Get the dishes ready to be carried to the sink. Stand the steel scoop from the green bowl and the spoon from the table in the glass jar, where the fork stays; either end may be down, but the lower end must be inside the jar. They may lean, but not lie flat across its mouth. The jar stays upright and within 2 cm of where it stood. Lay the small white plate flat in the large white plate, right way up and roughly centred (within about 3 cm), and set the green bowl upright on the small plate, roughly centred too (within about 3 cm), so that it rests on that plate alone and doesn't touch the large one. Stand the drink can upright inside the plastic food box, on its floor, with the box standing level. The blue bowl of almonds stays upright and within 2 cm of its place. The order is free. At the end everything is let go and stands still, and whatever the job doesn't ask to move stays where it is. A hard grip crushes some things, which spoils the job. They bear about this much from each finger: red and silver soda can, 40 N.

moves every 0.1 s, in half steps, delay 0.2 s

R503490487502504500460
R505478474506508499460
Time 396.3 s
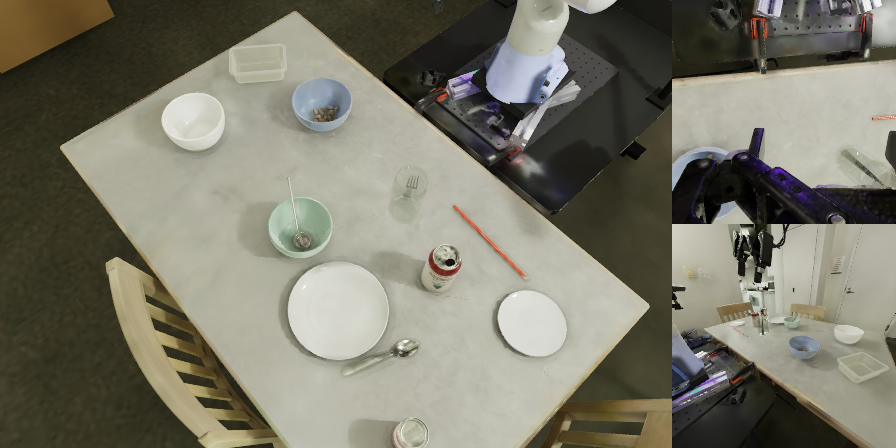C562 R540670464525596488555476420088e636582506

R514482436511516496460
R523488400515524493460
R531508363524536489466
R537528339532544485477
R534546326538554484487
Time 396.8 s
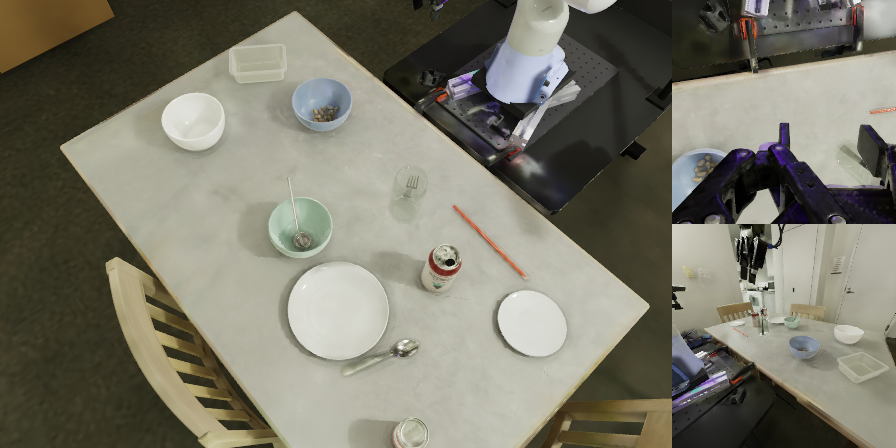C562 R543669453526596492547480414043e634581502

R531558320542560483500
R529562321545566481500
R527564319547570480500
R524564318549572478500
R524564316551574478500
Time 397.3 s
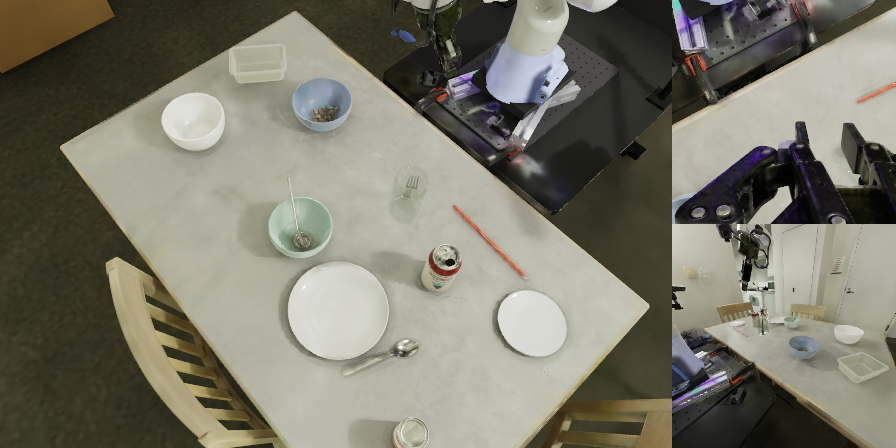C562 R551677426532595503515498401030e622575490

R523564312553576477500
R525566311554578477500
R529566310554580475500
R533564312554580473500
R534562314556578472500
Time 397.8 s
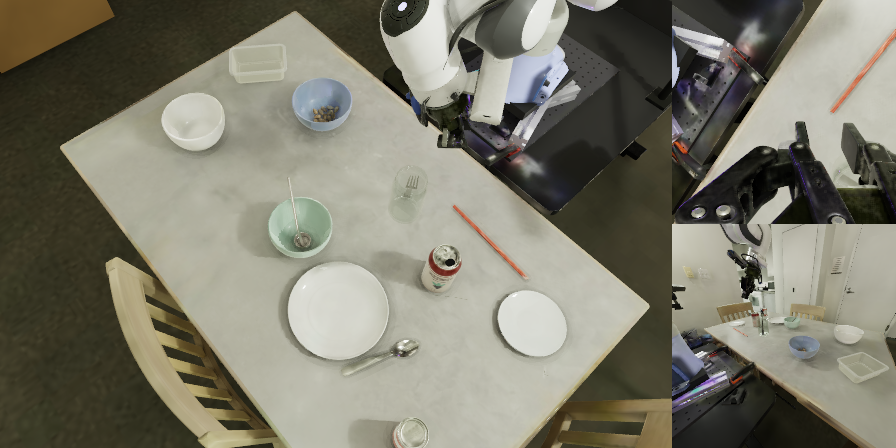C562 R558690390547587513466531411030e597576464

R536560313556576472500
R536560313554572473500
R538564313552570475500
R537572319548566476500
R538580323546562476500
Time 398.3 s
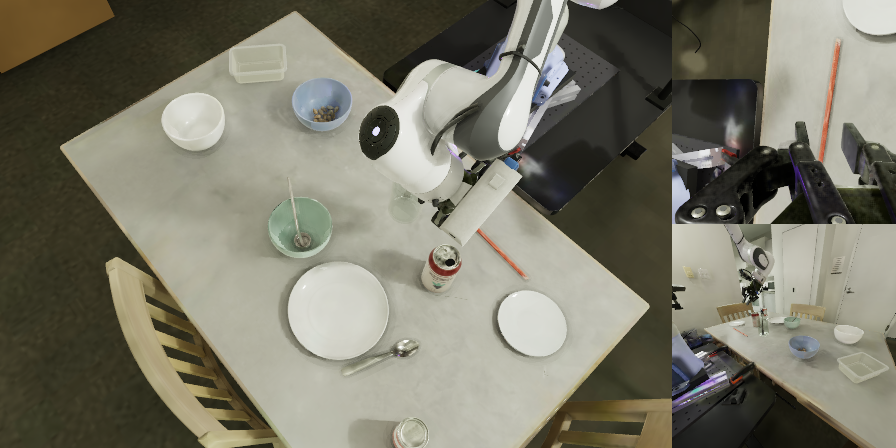C562 R565701361562577511439557445030e579589442

R537594341542554477500
R536606356539550480500
R530610396531538483500
R524612426524530487500
R513592454515520493500
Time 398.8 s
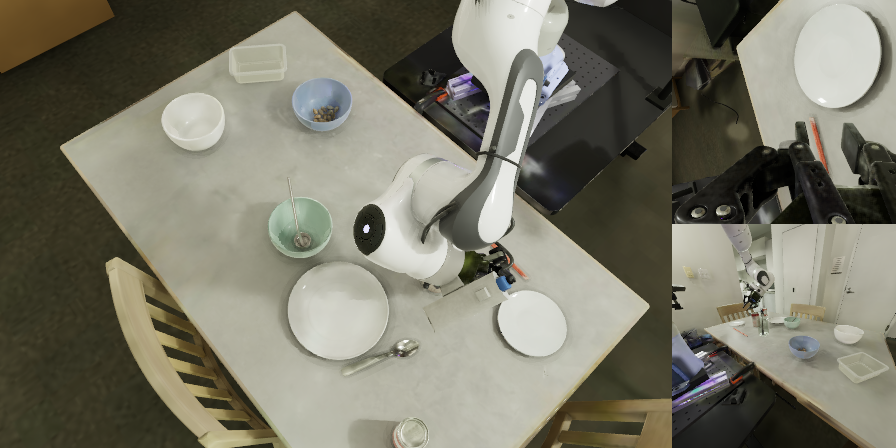C562 R573719332574567504434574489030e570611422

R506572470509512496500
R502540479504508497500
R498518482502506500500
R499504486
R500500488
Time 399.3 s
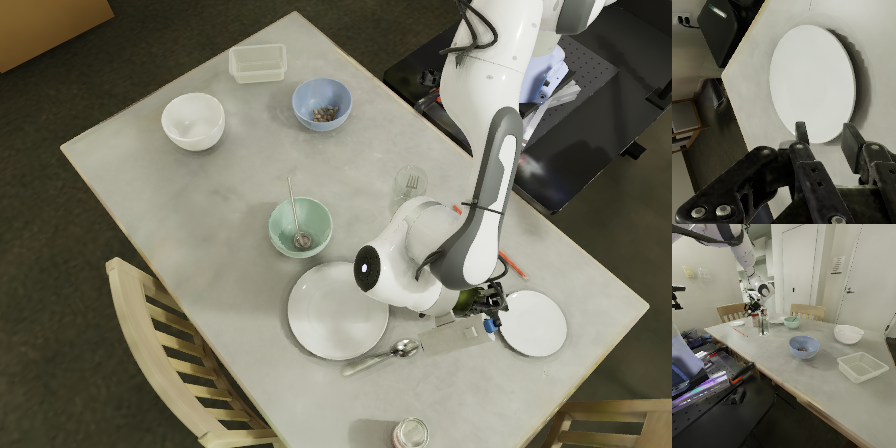C562 R575733327577564502436577497030e568623416

R502502489
R502504491
R503504493
R501504496
R500504498
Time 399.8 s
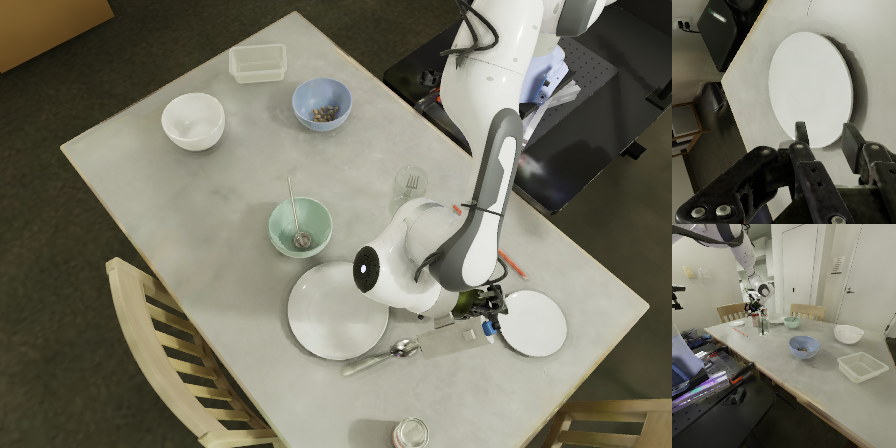C562 R575732326576564502436576498030e568623416

hold
hold
hold
hold
hold
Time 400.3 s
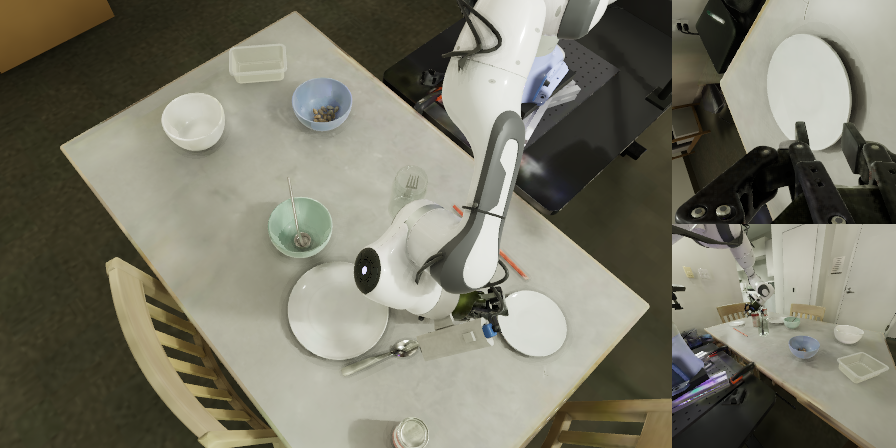C562 R575733326576565501435576499030e568624415

hold
R504520501
R508542500
R512558498
R513568495
R513562493
R513550493
R511536494
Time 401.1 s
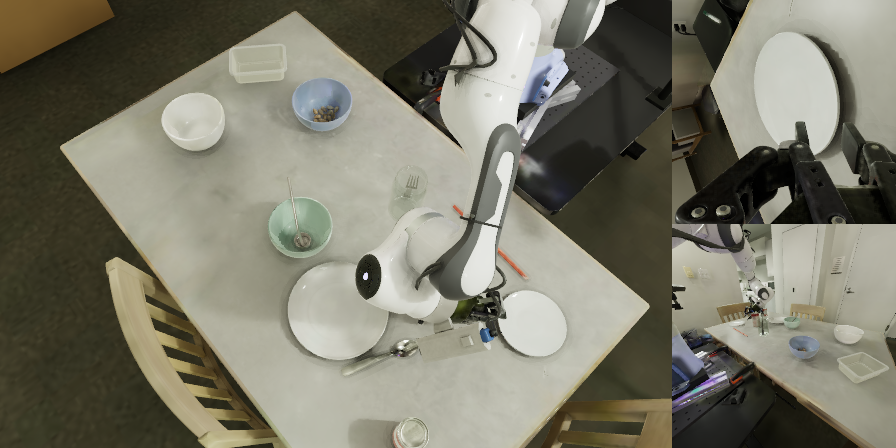C562 R577741326577564502436577501030e568628413

R509524494
R511516494494496499500
R513510495494496499500
R518508496
R520506496
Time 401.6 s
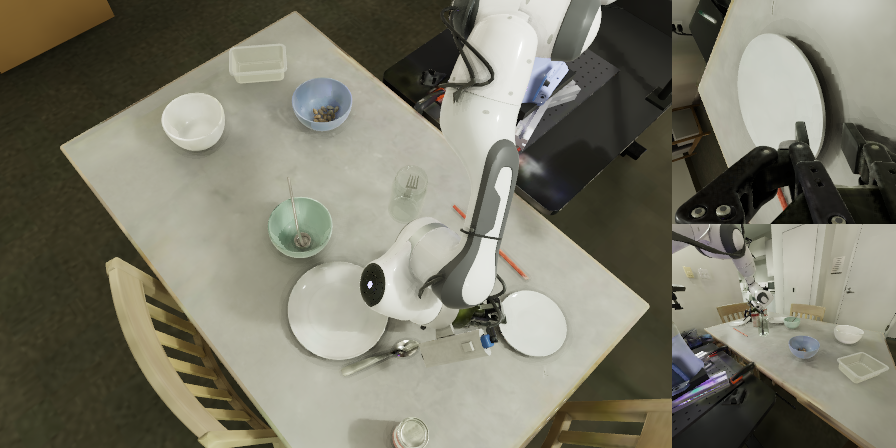C562 R579747326577564502436577501030e568632412

R522506498
R525508501
R525508503
R527508505
R528508509
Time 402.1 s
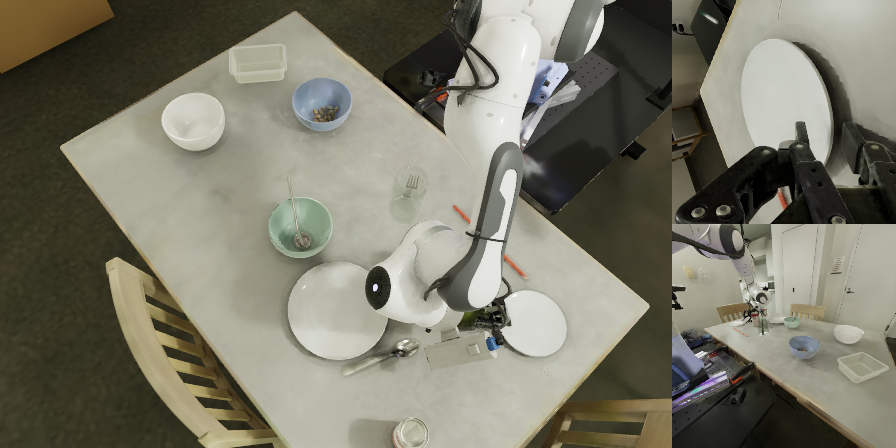C562 R581747325577564502436577500030e569632411

R531508510
R525508511
R519508514
R515508515
R513508516
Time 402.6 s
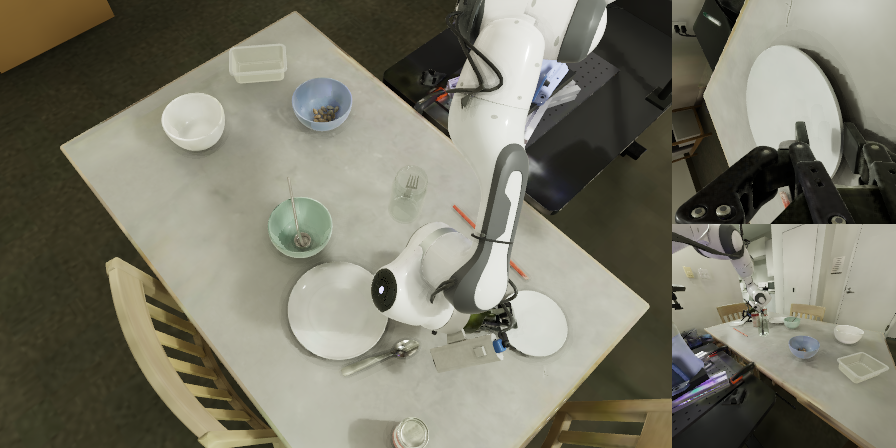C562 R584747324577563502437577500030e570632411

R513508516
R513508516
R513508516
R513508516
R509508513
R500500500
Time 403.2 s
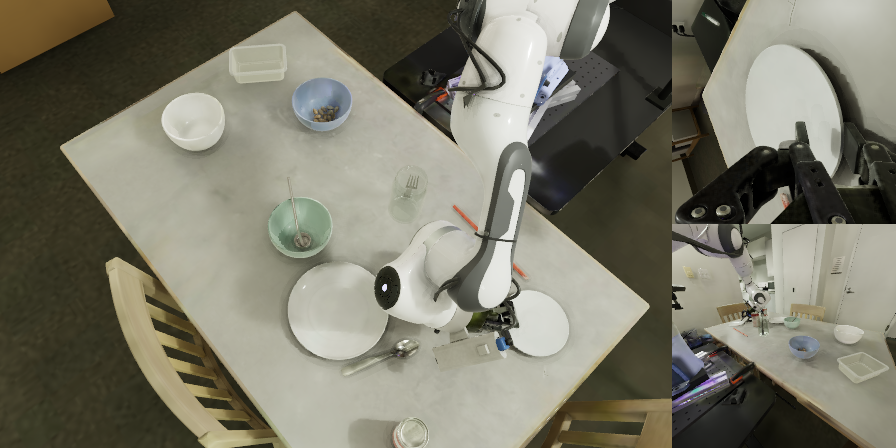C562 R585747324577564501436577499030e570630411

R500500500
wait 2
R499498504
R500498508
R500498508
R499498506
R497498505
R496498503
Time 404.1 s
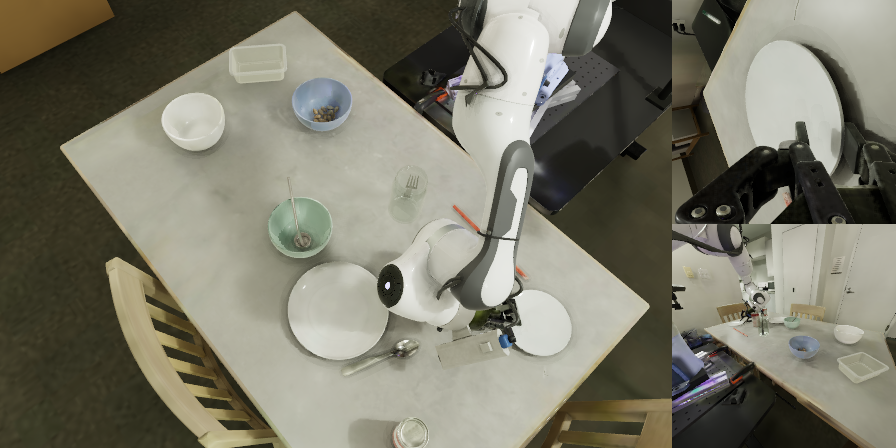C562 R586747325577564501436577498030e571629411

R496498503
R496498503
R496498503
R496498503
R496498503
R496498501
R496498501
R496498501
R496498501
R496502501
R496506501
R498506500
R498506500
R498506500
R498506500
R498506500
R498506500
R500506500
R502504500
R504504501
R506504501
R510504500
R513504502
R513506502502500502470
R513506502502500502470
R512504500502500500474
R511498492500502500484
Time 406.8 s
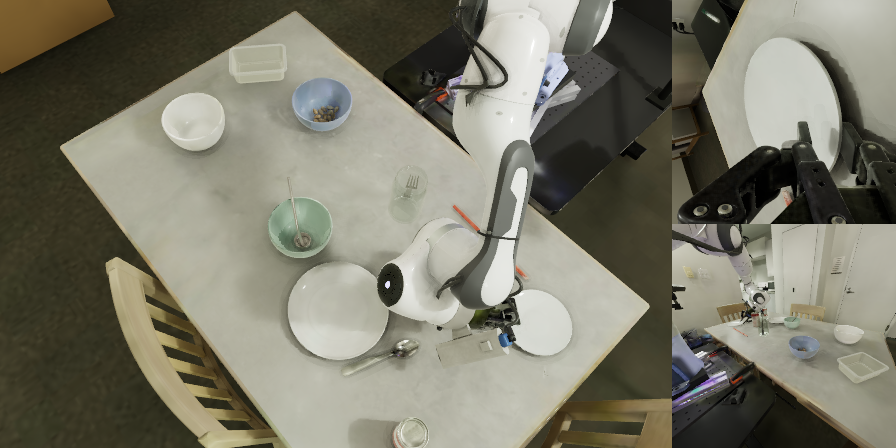C562 R586748327577564502436577499016e571629411

R510494488498502500493
R508494488498502500493
R510482490498502500493
R512470489
R513458493
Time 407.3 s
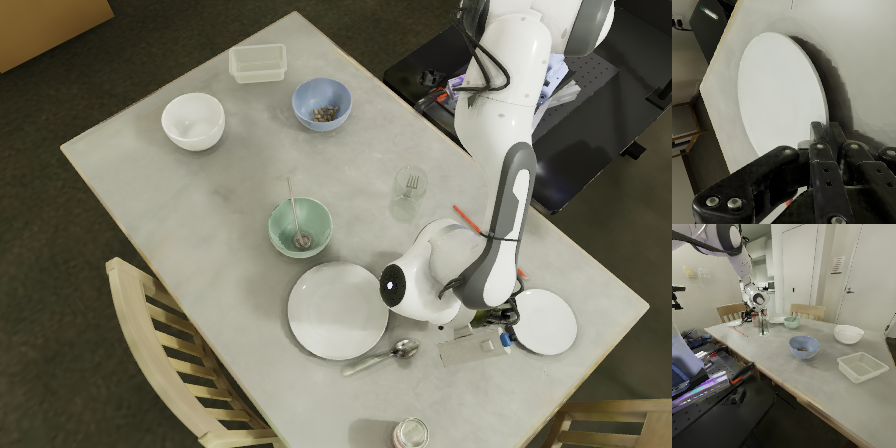C562 R587748327577564503436577499007e572629411

R512446498
R512430500502510498494
R511418502502518498494
R496392501504532497495
R482372502504542497496
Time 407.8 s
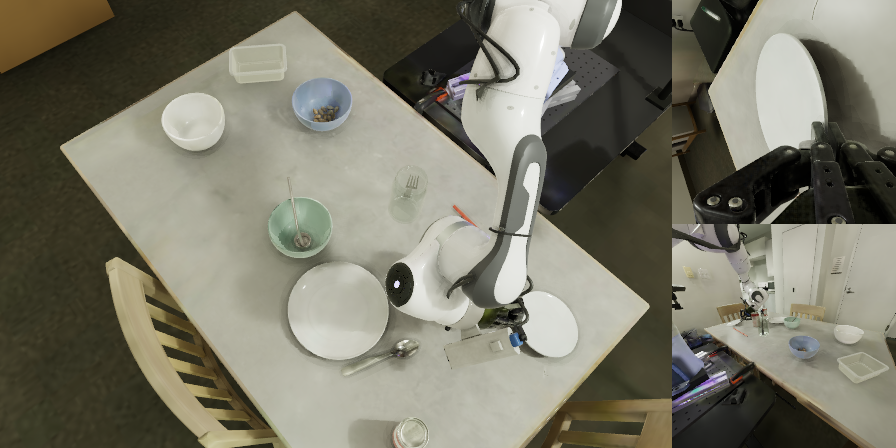C562 R588743325576565502435576498005e573625412

R437362501504560497497
R396360503501572496497
R356380505501586496497
R334402507503594495497
R328426517503598493497
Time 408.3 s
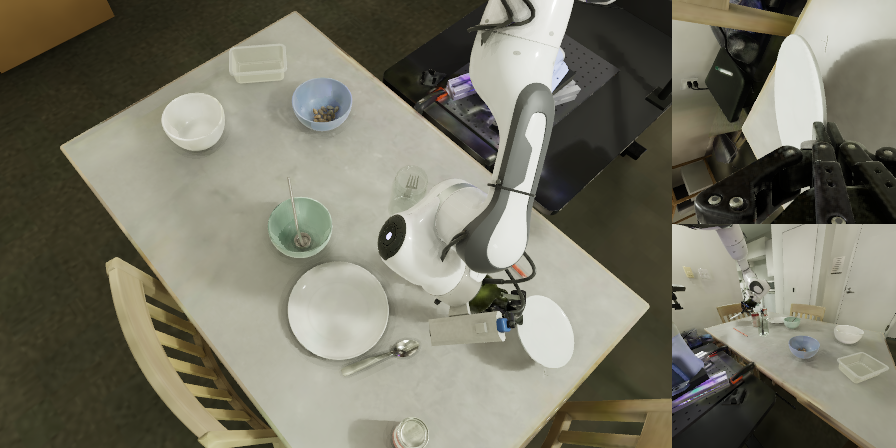C562 R579724320573566479436575516004e574610420

R333440524503600493497
R342450536502600491497
R347454549502600491497
R351456569500600492497
R350458585498600492497
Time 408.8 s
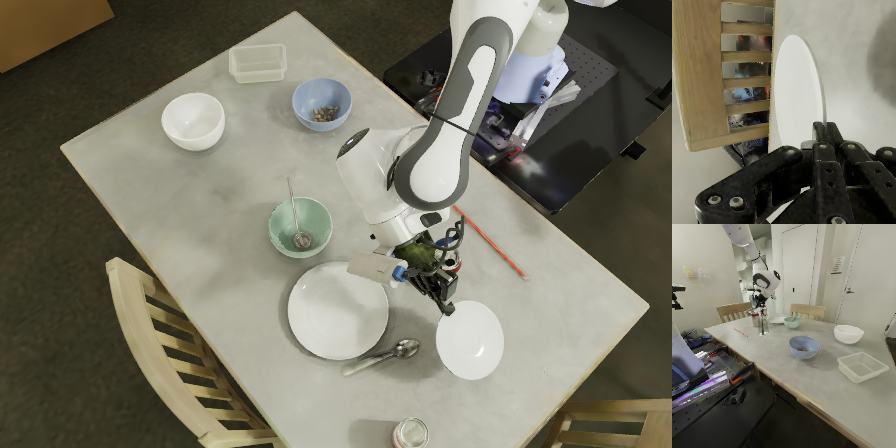C562 R541714322543565438461576552004e573598433

R354468603498596492497
R356476613499590494497
R376504603497576495497
R391526587495564497497
R428556557495548497497
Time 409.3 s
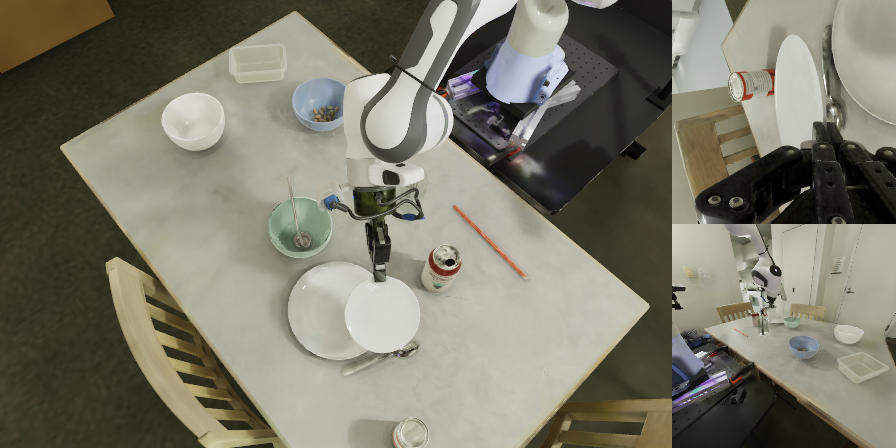C562 R514713337504566425496575566004e574592439

R451576532496538499497
R473576508496524499497
R482568491496512501497
R480538484496506501497
R477512478495504503497
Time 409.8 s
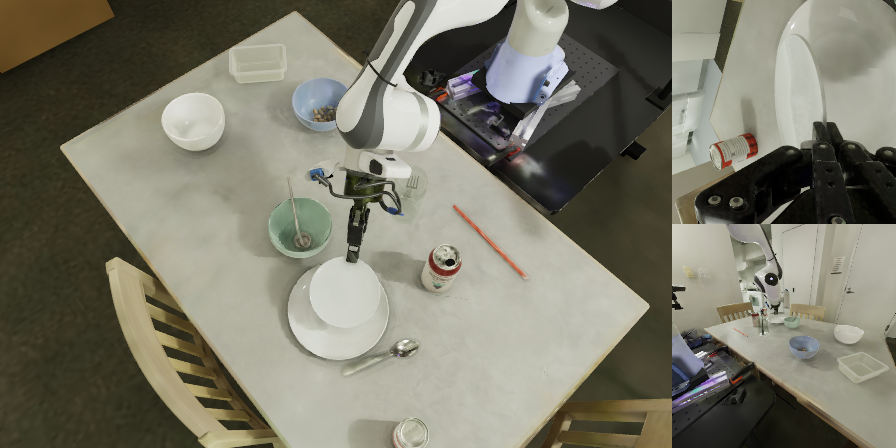C562 R505726349484566427515575564004e571595438

R475492477495504503497
R477484478493504504497
R480484482494504501497
R482486483494504501497
R485490487
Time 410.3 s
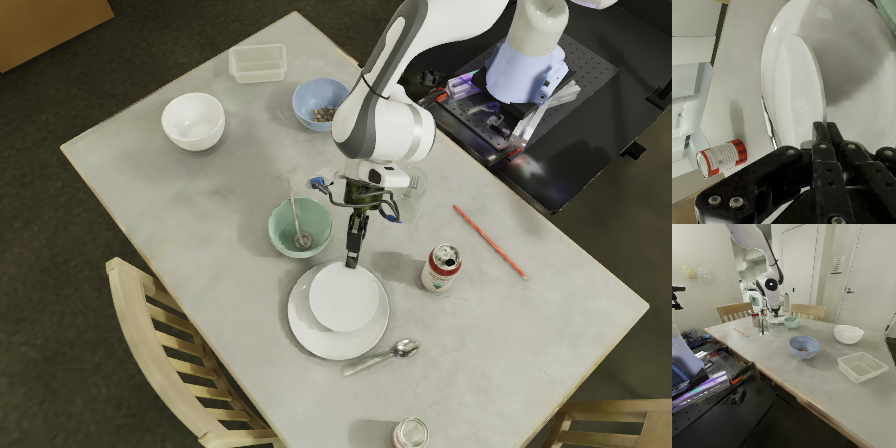C562 R504729348483566427516575564004e569598436

R490496492
R495500497
hold
hold
hold
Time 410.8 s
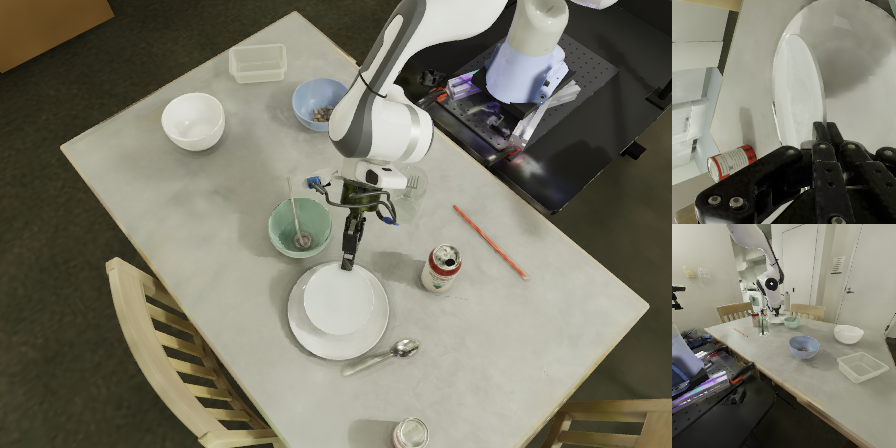C562 R502727346482565426516576563004e569598436

hold
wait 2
R498520502
R499542504
R499560504
R498572502
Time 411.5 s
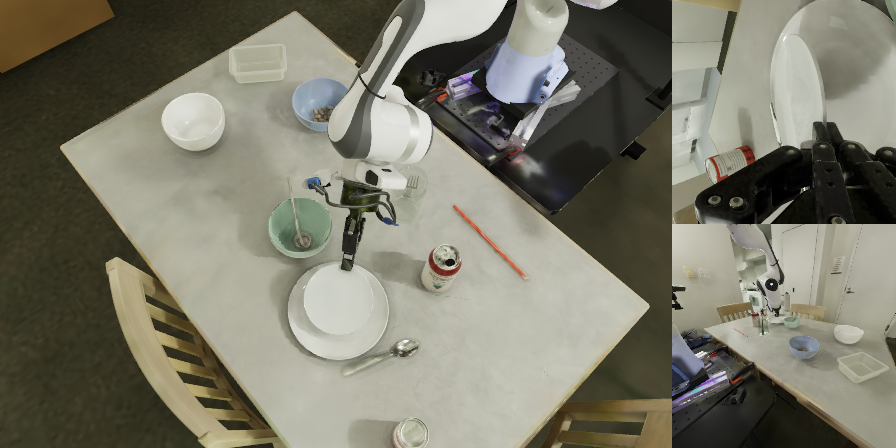C562 R502729347481565426516576563004e568599435

R498566498
R497556496
R497540495
R497534496
R500530500
